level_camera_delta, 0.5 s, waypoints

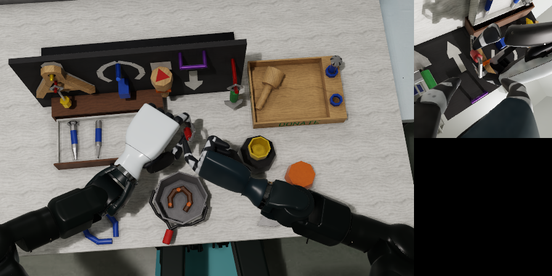R -17 1044 325, -50 33 80, -82 -49 -31, 58, tips -5 53 202, 1 123 199, -12 80 139, -35 88 135, -57 99 133. L -41 1096 362, 59 77 24, 31 -50 81, 15, tips -15 90 186, -7 159 172, 5 111 123, 28 117 119, 51 127 115. Camera 1231, 0 95 30, 100 0 0

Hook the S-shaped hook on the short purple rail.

R501498502500501500498t500500500i500500500r500500500 L512499501491493486485t500500500i500501500
